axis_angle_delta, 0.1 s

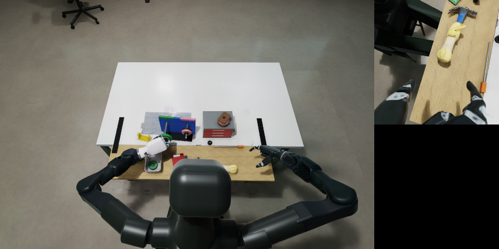R 389 -305 178, -16 47 -87, 95 30 -2, 80, tips 8 75 177, 7 171 186, -5 90 119, -23 94 124, -42 95 121. L 496 180 157, 88 -18 -44, -6 -96 27, 29, tips -14 110 164, -14 164 173, 1 110 113, 22 112 112, 38 116 113. Camera -89 12 1257, 53 4 -85, 4 -100 -1

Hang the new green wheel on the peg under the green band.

right rotation: 0.82 -0.12 -0.56 0.1; gripper: 8.4; thumb: 0.0 0.0 0.0; index: 0.0 0.0 0.0; little: 0.0 0.0 0.0
left position: 0.2 0.7 -0.8; rotation: 0.31 -0.95 -0.03 1.6; gripper: 0.0; thumb: 0.0 0.0 0.0; little: 0.0 0.0 0.0
